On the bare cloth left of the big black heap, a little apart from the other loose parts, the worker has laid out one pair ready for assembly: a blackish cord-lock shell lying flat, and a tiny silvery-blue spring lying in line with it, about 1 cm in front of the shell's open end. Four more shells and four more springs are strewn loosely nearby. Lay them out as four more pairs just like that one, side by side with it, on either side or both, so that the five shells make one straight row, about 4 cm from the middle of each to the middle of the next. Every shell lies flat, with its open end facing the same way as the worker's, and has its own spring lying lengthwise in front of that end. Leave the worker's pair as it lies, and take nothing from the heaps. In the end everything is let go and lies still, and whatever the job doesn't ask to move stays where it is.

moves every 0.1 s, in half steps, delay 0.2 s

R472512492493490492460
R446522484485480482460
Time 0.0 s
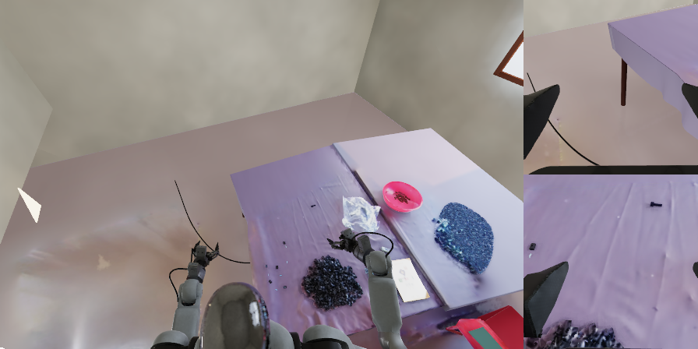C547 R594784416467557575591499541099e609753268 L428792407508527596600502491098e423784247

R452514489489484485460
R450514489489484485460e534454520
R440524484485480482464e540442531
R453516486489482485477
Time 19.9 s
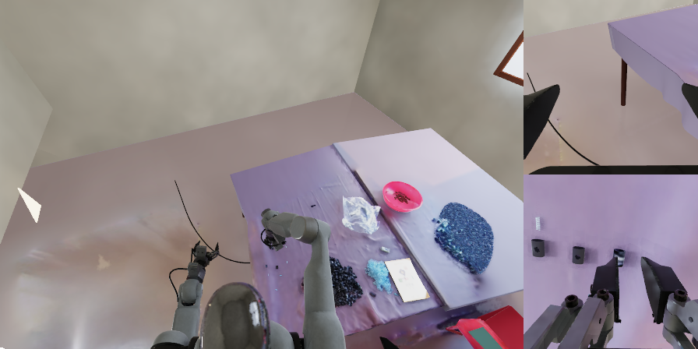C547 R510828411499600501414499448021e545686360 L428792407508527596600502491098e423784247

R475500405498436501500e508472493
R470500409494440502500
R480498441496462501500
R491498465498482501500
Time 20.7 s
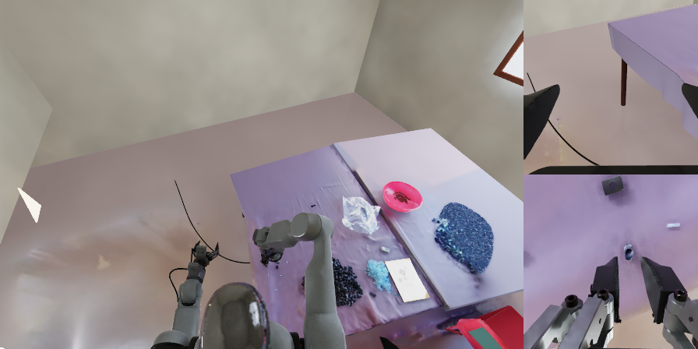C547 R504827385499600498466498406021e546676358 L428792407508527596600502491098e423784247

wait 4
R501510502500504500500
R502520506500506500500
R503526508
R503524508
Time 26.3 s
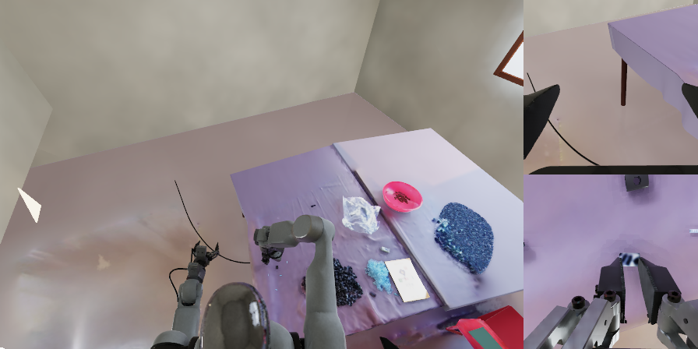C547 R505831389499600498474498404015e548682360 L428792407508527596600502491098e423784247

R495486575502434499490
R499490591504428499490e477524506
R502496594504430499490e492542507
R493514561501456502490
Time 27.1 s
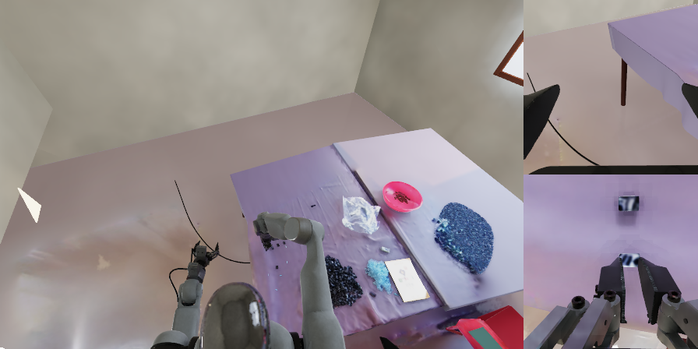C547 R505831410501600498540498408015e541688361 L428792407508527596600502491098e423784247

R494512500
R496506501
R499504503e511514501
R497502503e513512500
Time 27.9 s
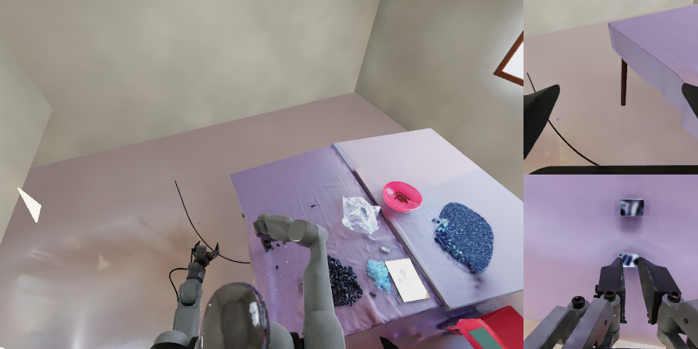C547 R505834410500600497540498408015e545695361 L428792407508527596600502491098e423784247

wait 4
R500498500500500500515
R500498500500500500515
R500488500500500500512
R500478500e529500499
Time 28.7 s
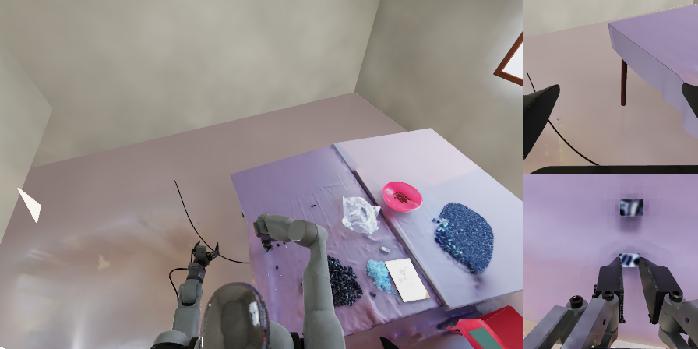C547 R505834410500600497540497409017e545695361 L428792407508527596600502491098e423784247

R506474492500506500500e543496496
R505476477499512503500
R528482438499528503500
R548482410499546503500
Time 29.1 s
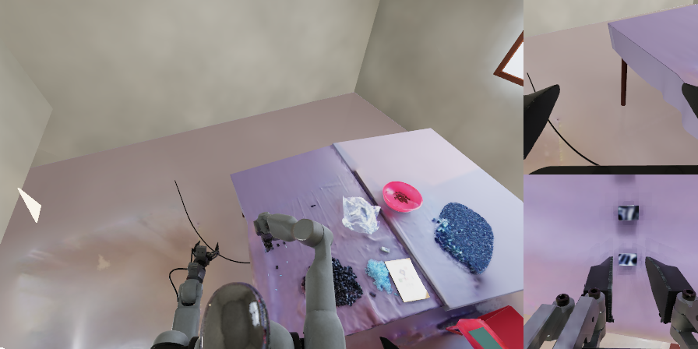C547 R506830409501600498537498407029e551694360 L428792407508527596600502491098e423784247

R560492388496550501500
R549498387496550501500
R529504417496532501500
R511510450496514501500
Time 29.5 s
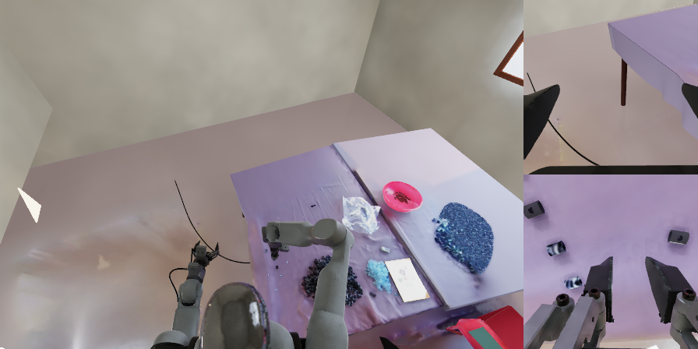C547 R517828393500600499503499400029e567690357 L428792407508527596600502491098e423784247

R499506477e492484503
R499502492e487480504
R504498501
hold
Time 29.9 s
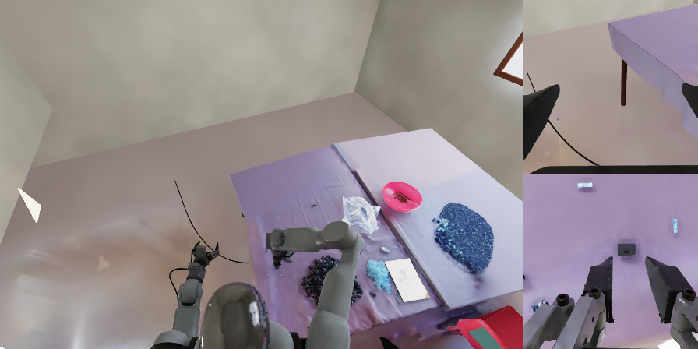C547 R519829384499600497492497400029e575690354 L428792407508527596600502491098e423784247

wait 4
R499512498
R501524497
R502526499
R503522501e466486511
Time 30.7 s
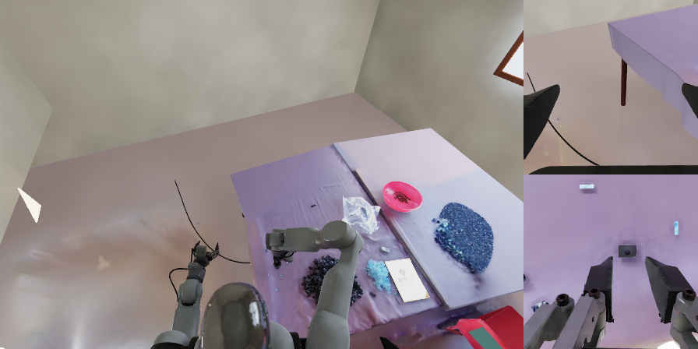C547 R519830384499600497492497400029e573689355 L428792407508527596600502491098e423784247

R501516504e460474511
R509508508
R506504506504500499480
R499502504502500499480
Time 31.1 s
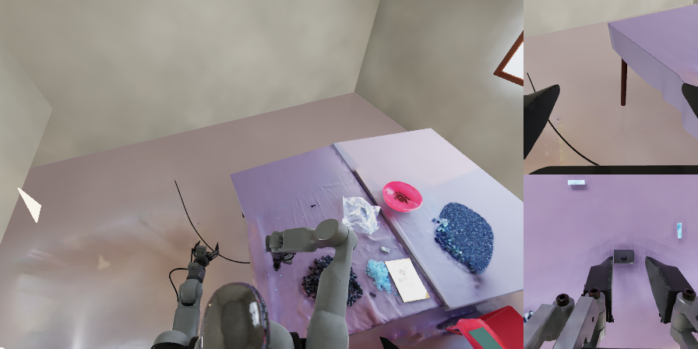C547 R519834383499600497492497400029e568689356 L428792407508527596600502491098e423784247

R499500498500500500486e477480506
R500500500500500500494e470476506
R505488503501500497494
R503476501500500500494
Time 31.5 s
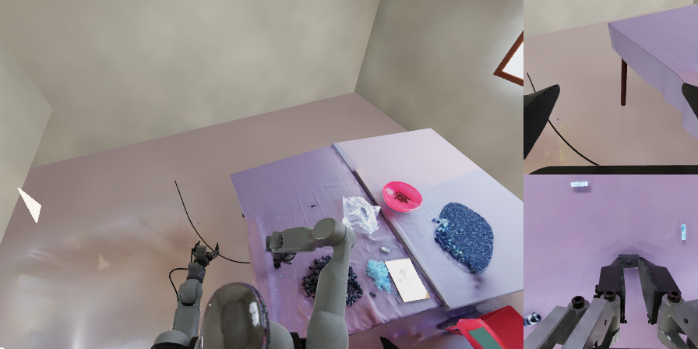C547 R519834384499600498492498400015e566687357 L428792407508527596600502491098e423784247

R496480501
R497492503e487484500
Re486490503
hold
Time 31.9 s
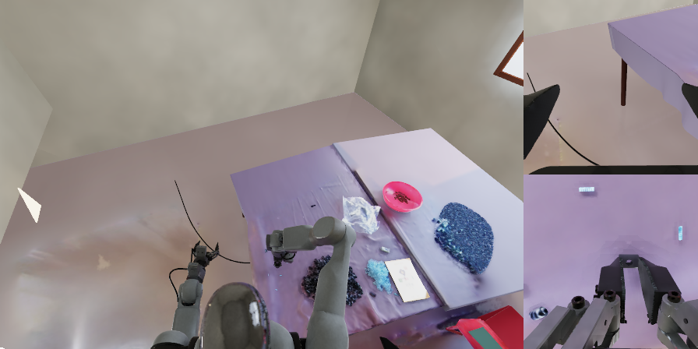C547 R519831384499600498493498400015e566684357 L428792407508527596600502491098e423784247

hold
hold
hold
hold
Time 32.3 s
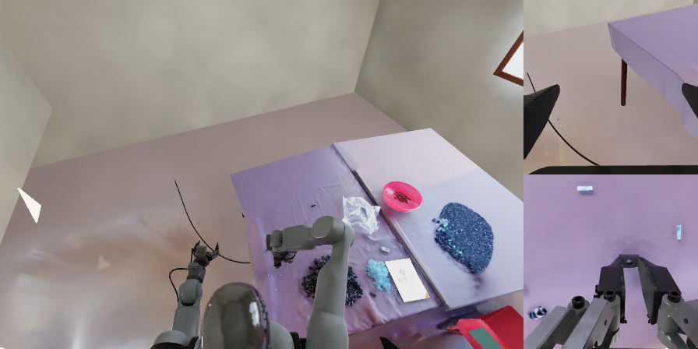C547 R519831384499600498493498400015e565683357 L428792407508527596600502491098e423784247

hold
hold
R498488501500506500490
R497474503500514500490
R487474511500536500490
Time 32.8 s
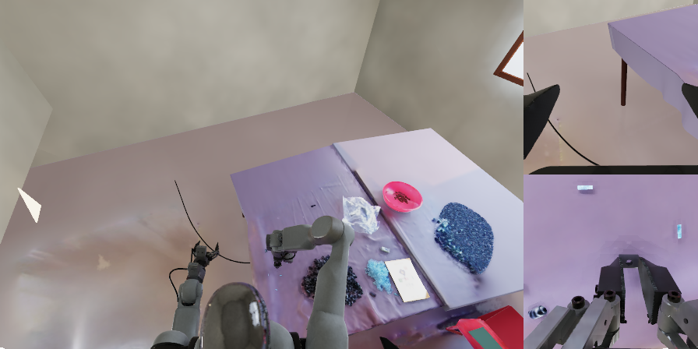C547 R519831384499600498492498400015e564682357 L428792407508527596600502491098e423784247

R478480518500556500490e494498502
R472492522501570502490e487508504
R475496527502574499490
R475500525502576499490
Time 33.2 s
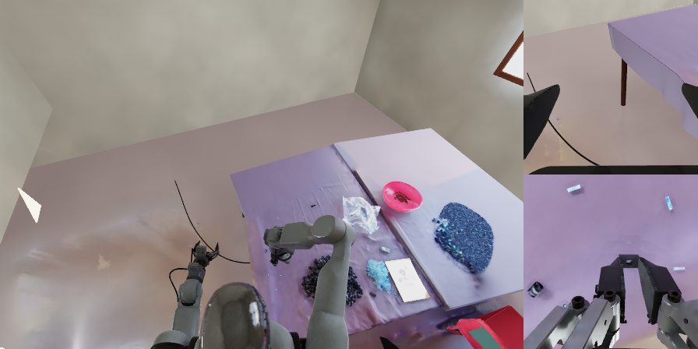C547 R515827386498600498460497408015e565682357 L428792407508527596600502491098e423784247

R472502524500576500490
R474500523500576500490e467504509
R471500528502576499490e465502509
R478500530501576497490
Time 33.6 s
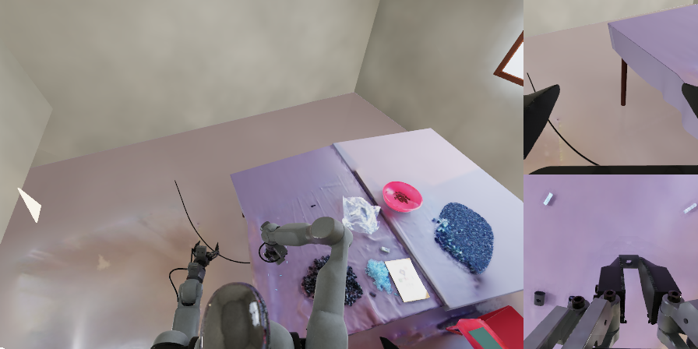C547 R510827390498600499421498439015e564686357 L428792407508527596600502491098e423784247

R476502529502578499490
R473502526503576501490
R472500524501576502490e509548501
R474500523500578500490e513558500
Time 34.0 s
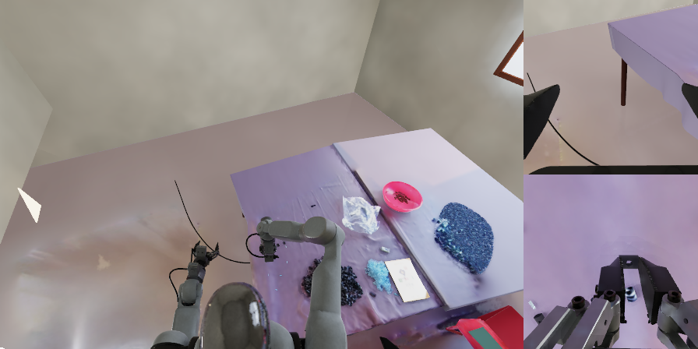C547 R502827397498600501400498501015e558689359 L428792407508527596600502491098e423784247

R468502523499580503490
R468500523501578502490
R471500527501576502490
R472500522501570502490e497548499
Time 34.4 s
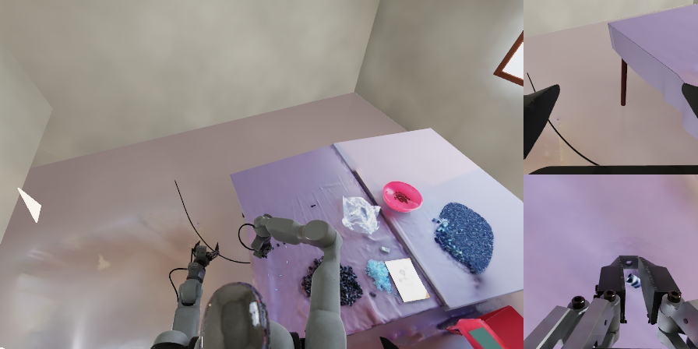C547 R497827403500600502417499556015e558698359 L428792407508527596600502491098e423784247

R475502521501566502490e499552496
R478520509499544504490
R490536509501522502490
R497536503500508500490
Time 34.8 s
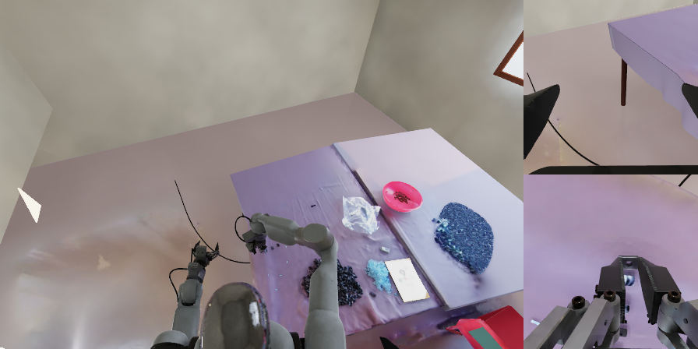C547 R492827408500600503454498589015e557705359 L428792407508527596600502491098e423784247

R498526501
R499518503
R500516500e501522496
R500510500e503518497
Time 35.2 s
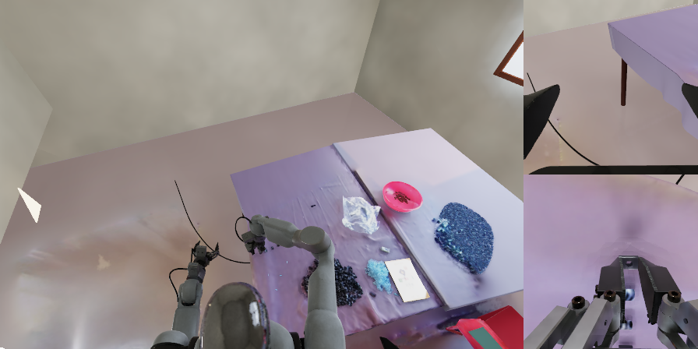C547 R491833409500600503459498591015e555710359 L428792407508527596600502491098e423784247

R499504498
hold
hold
hold
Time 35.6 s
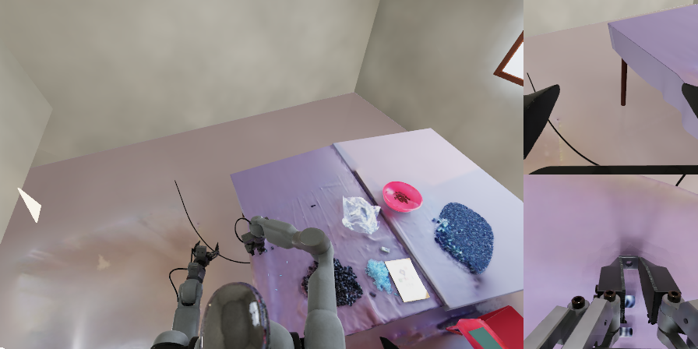C547 R491834409500600503459498591015e555712359 L428792407508527596600502491098e423784247

hold
hold
hold
R500498500500500500515
R500498500500500500515
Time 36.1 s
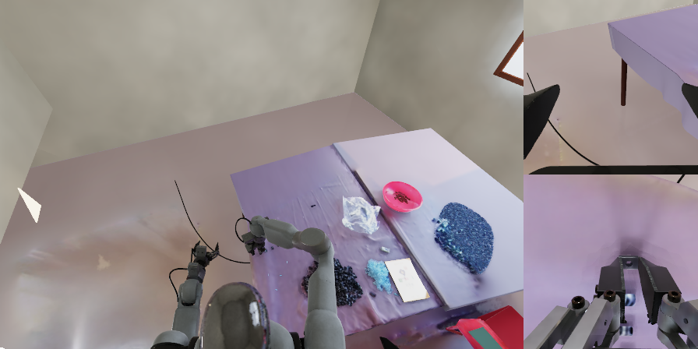C547 R491834409500600503459498591015e555713359 L428792407508527596600502491098e423784247

R500488500500500500512
R498478501
R500472494500494500500
R503472484500488500500
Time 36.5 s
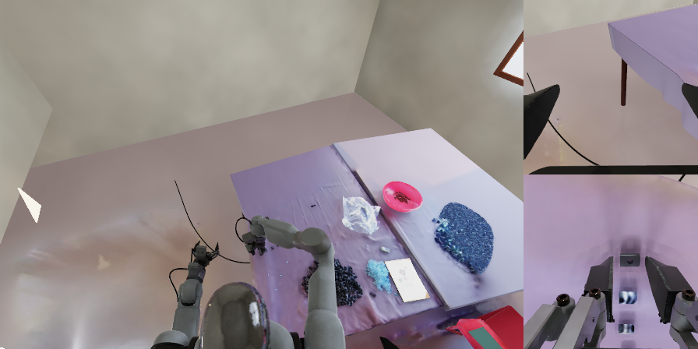C547 R492834409500600502460498591028e555712359 L428792407508527596600502491098e423784247

R516478453500464500485
R526484426500442500485e561476488
R533494403498428501489e568478484
R529498391496422501500
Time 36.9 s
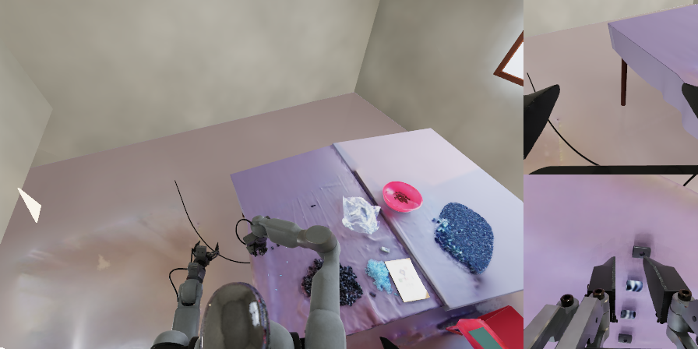C547 R494828404500600503444497583021e561707358 L428792407508527596600502491098e423784247

R529498398498426501500
R529498404498432501500
R520504432497456499500
R510510459497478499500e515504493
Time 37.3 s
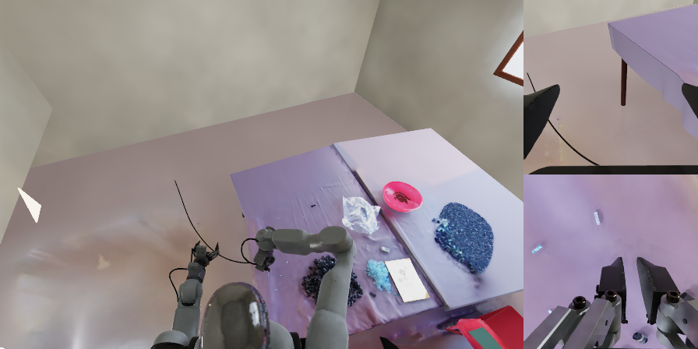C547 R501828384498600503409497542014e573702355 L428792407508527596600502491098e423784247

R503506484500490500500e509510495
R501502491
R497500497
R497500497
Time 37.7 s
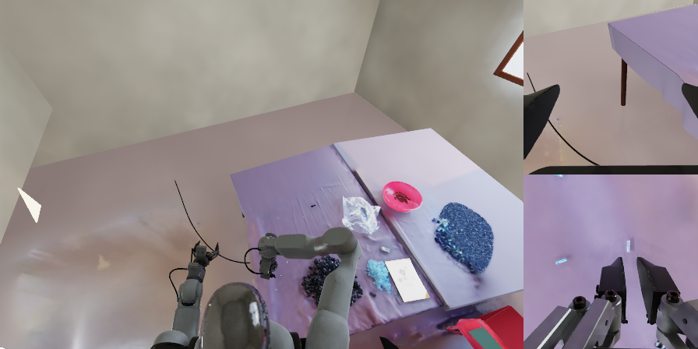C547 R503829376499600502404498528014e576701354 L428792407508527596600502491098e423784247

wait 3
R499514496
R498528494
R499532496
R502528499
R503518501
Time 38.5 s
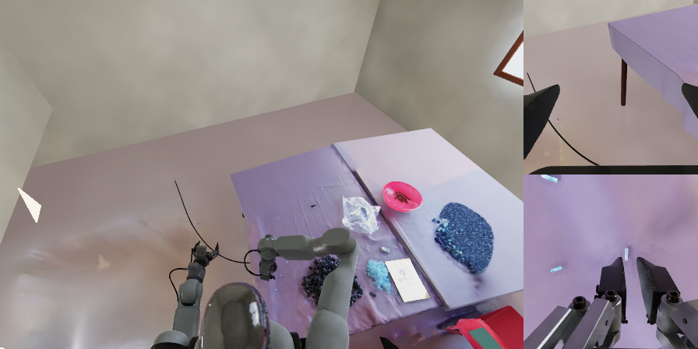C547 R502832375498600501404498527014e575703354 L428792407508527596600502491098e423784247

R503512501
R501506502500500500486
R501506502500500500486
R503504501500500500494
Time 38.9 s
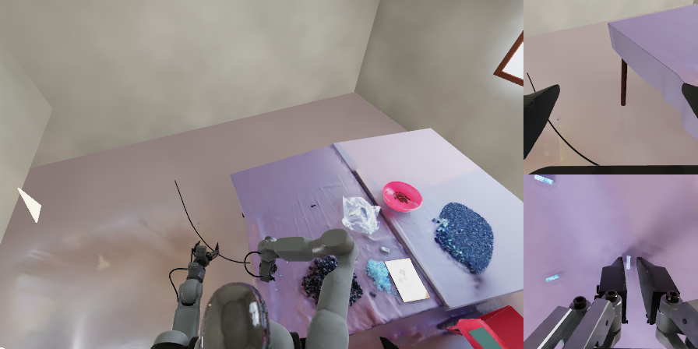C547 R502835375498600501404498527010e575705354 L428792407508527596600502491098e423784247

R503502501
R503488501
R503472501
R503476501
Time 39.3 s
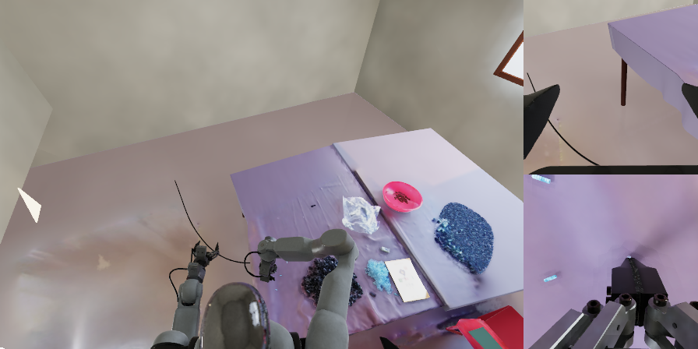C547 R502835375498600501404498527002e574705354 L428792407508527596600502491098e423784247

R499488503
R500496500
hold
hold
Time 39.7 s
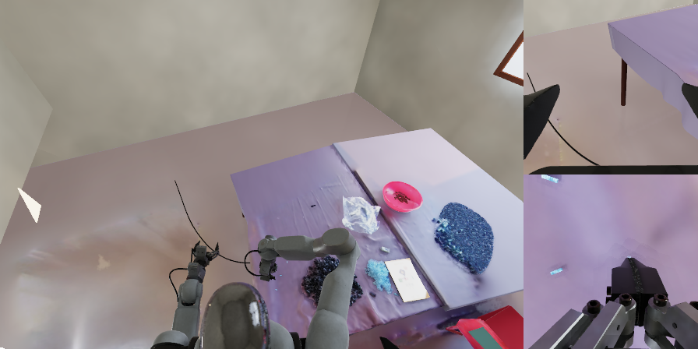C547 R503832375498600501404498527002e575703354 L428792407508527596600502491098e423784247

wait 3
R498490507500496500499
R494480513500490500499
R484480541502472499499
R476486563502456499499
R472494581502448499499
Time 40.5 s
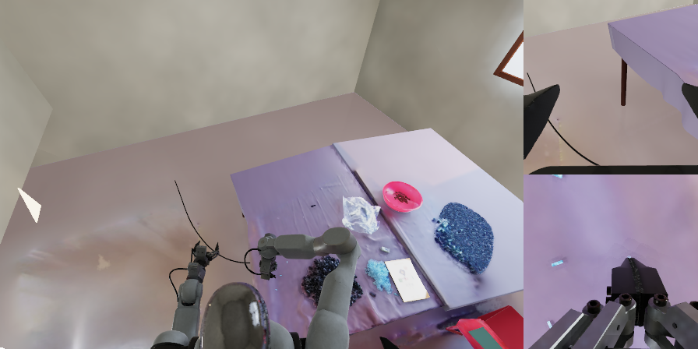C547 R502829377498600500402498520002e574701355 L428792407508527596600502491098e423784247

R475500588502444499499
R476500586502446499499e450514514
R480502580502452499499e453516511
R483518552500470500499
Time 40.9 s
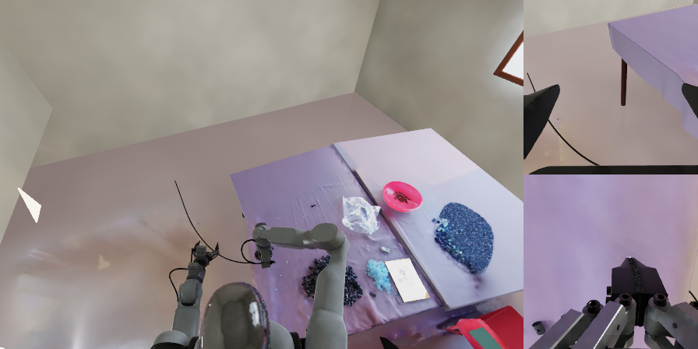C547 R497828390498600500402498479002e565700358 L428792407508527596600502491098e423784247

R490530528500486500499
R499534509
R505528503
R502522499
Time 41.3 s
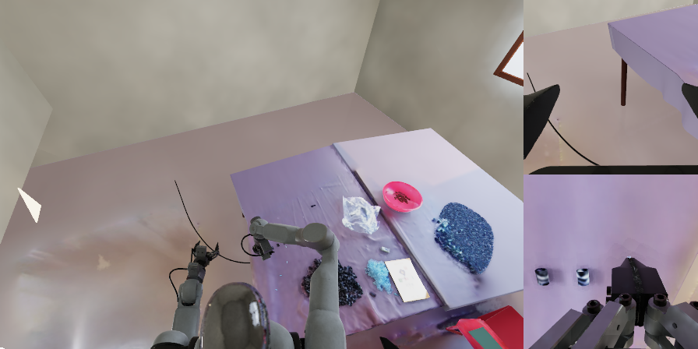C547 R494830399497600500408497460002e557703359 L428792407508527596600502491098e423784247

R499516498e482496504
R498510501e484490503
R503504503
hold
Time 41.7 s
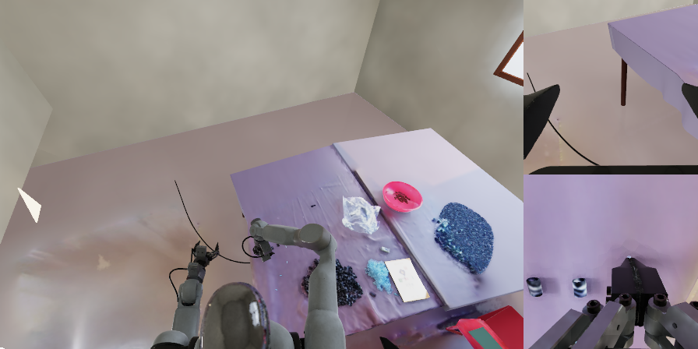C547 R494835399497600499409497460002e555704360 L428792407508527596600502491098e423784247

hold
hold
R499498503500500500514
R498496501500500500513
R498488501500500500509
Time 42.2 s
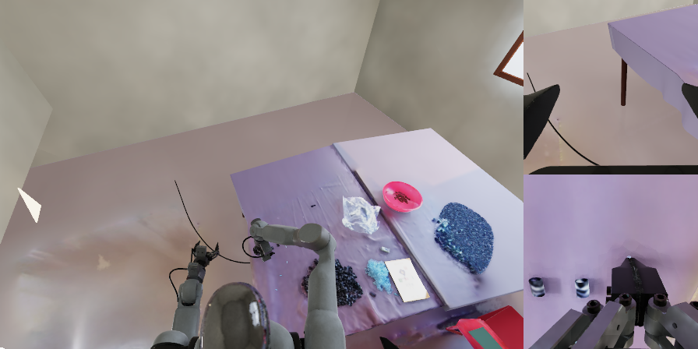C547 R495835399498600500409498460002e554703360 L428792407508527596600502491098e423784247

R500480500
R506474492500496500500e504466501
R510472484500494500500e508458499
R526480451502482499500
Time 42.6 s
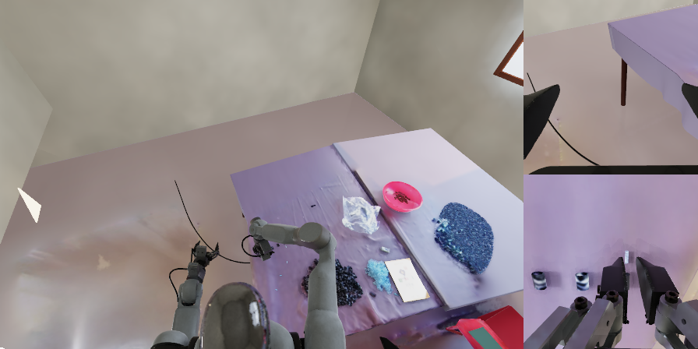C547 R494832399498600500409498459013e555701360 L428792407508527596600502491098e423784247

R537488420500472500500
R543496389496464499500
R543498382497460499500
R546500377498460501500e537452486
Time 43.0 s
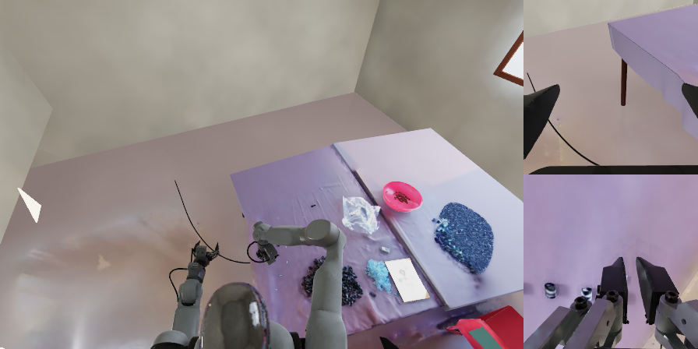C547 R500828389498600501416499446013e562693358 L428792407508527596600502491098e423784247

R546502377496460501500e527448485
R549500387497462499500
R546502396497466499500
R526504426496478499500e492470496
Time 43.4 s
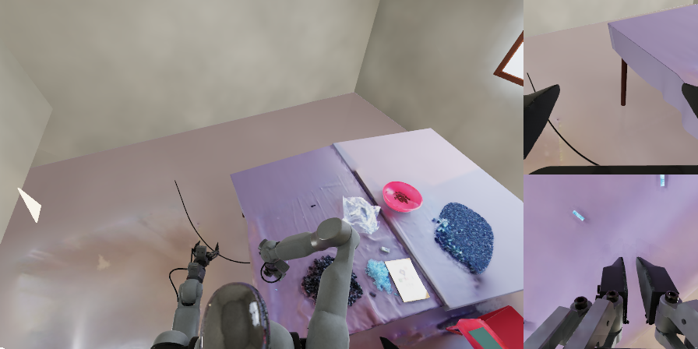C547 R510828367498600501434499424013e569684356 L428792407508527596600502491098e423784247

R515508455496488499500e470470506
R508506487499494498500
R506504494
hold
